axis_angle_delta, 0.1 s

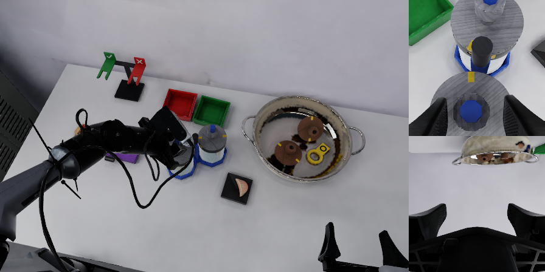R 192 -286 185, 98 6 -18, -6 100 2, 100. L 332 123 148, 43 -43 -79, -70 -71 1, 39. Camera 22 -10 796, 47 10 -88, 20 -98 0

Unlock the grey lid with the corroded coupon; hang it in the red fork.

right position: 0.0 0.0 0.0
left position: 0.6 -0.2 -0.9; rotation: 0.28 -0.67 0.69 0.9; gripper: 3.9
